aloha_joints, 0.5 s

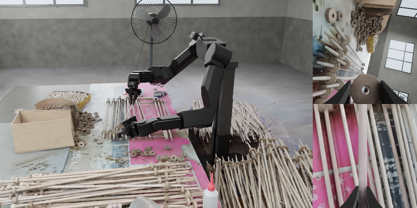R joints -43 22 44 -75 -50 47 67, 477 -51 125, 10 54 -84, 99 -17 1, 9. L joints 24 -31 -2 63 111 13 -63, 538 328 135, 62 -75 -23, 25 -9 96, 33. Camera 508 1850 811, -9 -93 -34, -100 10 0
[0.426, -0.546, -0.041, 1.105, 1.937, 0.227, -1.096, 0.33, -0.759, 0.391, 0.769, -1.317, -0.871, 0.828, 1.163, 0.09]

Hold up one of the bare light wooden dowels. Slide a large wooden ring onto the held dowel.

[0.403, -0.532, -0.046, 1.157, 1.934, 0.250, -1.069, 0.00, -0.759, 0.391, 0.769, -1.317, -0.871, 0.828, 1.163, 0.00]
